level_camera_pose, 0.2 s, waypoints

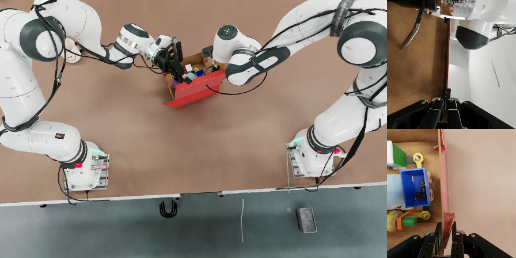R 105 1058 582, -1 100 0, 93 1 36, 21. L -33 861 474, 68 -12 -72, -5 -99 13, 3. Camera 1139, -1 95 31, 100 1 0
R526765395499600500593501536021 L492715368568488428495401513003

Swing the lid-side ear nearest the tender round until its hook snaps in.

R525765396500600500593500536000 L492716368569488428495401512000
